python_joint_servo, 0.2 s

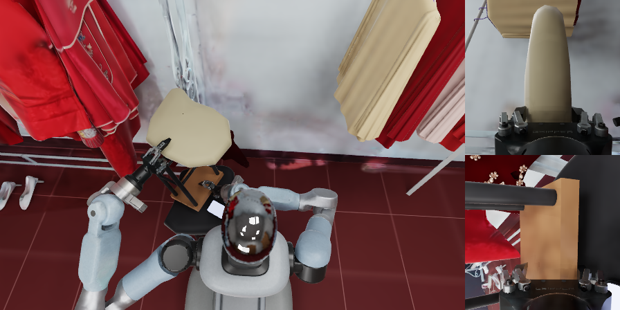R joints -5 68 -57 107 143 21 41, 395 215 513, 34 67 -66, -29 -59 -76, 71. L joints 120 -39 -132 -136 -28 -21 33, 334 265 1034, 82 -57 7, 6 -4 -100, 65. Camera -156 29 1817, 50 3 -86, 6 -100 0
right.servo_j([-0.087, 1.187, -0.997, 1.865, 2.499, 0.368, 0.711])
right.gripper.move(0.071)
left.servo_j([2.100, -0.681, -2.302, -2.377, -0.497, -0.368, 0.576])
left.gripper.move(0.065)

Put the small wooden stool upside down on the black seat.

right.servo_j([-0.054, 1.197, -1.008, 1.863, 2.533, 0.389, 0.825])
right.gripper.move(0.070)
left.gripper.move(0.024)
